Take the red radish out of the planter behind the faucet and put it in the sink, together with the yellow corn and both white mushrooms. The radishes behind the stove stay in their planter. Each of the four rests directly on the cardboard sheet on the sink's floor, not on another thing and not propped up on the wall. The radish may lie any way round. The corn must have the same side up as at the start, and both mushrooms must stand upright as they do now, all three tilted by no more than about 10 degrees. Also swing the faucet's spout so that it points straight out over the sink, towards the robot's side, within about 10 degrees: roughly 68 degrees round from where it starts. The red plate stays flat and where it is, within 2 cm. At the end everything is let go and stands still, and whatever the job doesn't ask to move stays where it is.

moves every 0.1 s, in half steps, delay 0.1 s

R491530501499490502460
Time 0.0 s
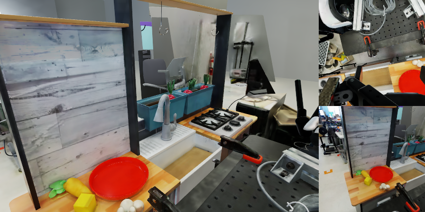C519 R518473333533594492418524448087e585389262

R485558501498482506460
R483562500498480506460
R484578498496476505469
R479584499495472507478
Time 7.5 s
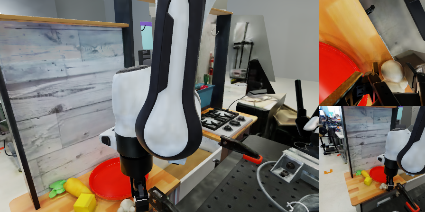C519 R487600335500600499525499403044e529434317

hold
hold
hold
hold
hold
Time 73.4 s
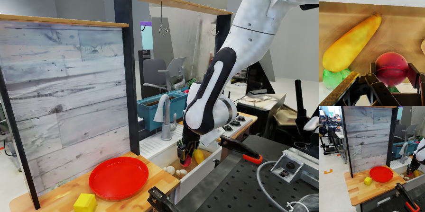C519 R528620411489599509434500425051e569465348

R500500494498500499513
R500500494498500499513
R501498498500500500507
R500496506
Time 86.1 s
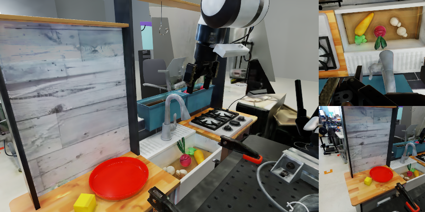C519 R534543404490599514424502435087e585406318

R504488484
R505488487
R505486487497496501500
R505486487
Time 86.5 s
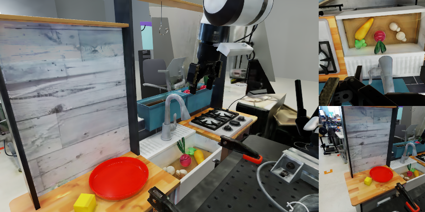C519 R536543401491599512425501434087e585404316

R502486488496496501500
R498486493
R494488498
R491490501
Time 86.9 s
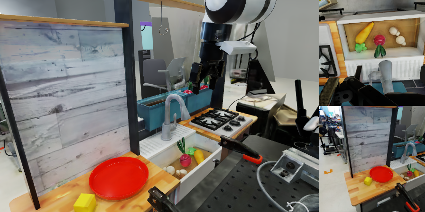C519 R538542399493599511425502434087e585403314

R490492503
R490492503
R492492504
R494494504
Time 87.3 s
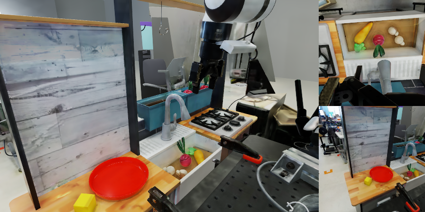C519 R537541399492599510426500433087e586403314

R497496503
R499498504
hold
hold
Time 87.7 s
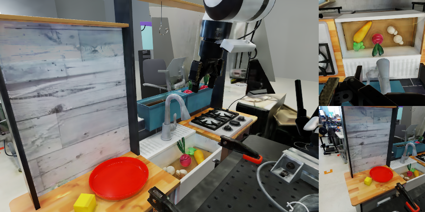C519 R537541399491599510426500433087e586403314

hold
hold
hold
hold
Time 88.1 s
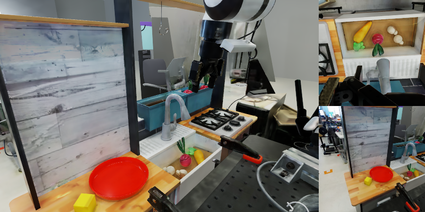C519 R537541399491599510426500433087e586403314

hold
hold
hold
hold
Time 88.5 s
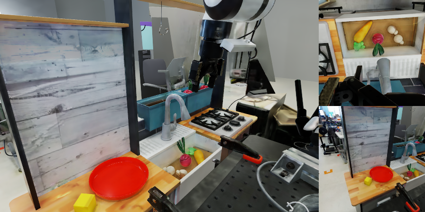C519 R537541399491599510426500433087e586403314

hold
hold
hold
hold
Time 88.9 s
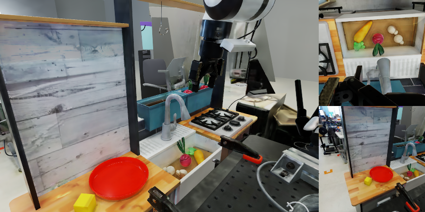C519 R537541399491599510426500433087e586403314

done
